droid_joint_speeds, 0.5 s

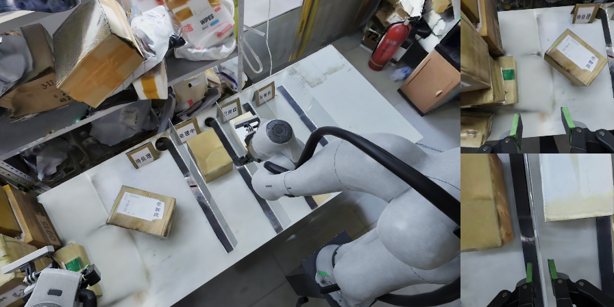R joints 1 -3 5 -155 -1 166 13, 466 -253 113, 24 1 -97, -6 -100 -3, 23. L joints 4 -61 2 -161 -2 128 6, 358 331 373, 46 -1 -89, 2 -100 2, 56. Camera 151 44 1106, 34 -23 -91, -55 -84 0

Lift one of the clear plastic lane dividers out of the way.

[0.00, -0.02, 0.00, 0.00, 0.01, -0.01, 0.00, 1.00, -0.16, 0.53, -0.57, 0.08, -0.12, 0.37, -0.51, 0.60]
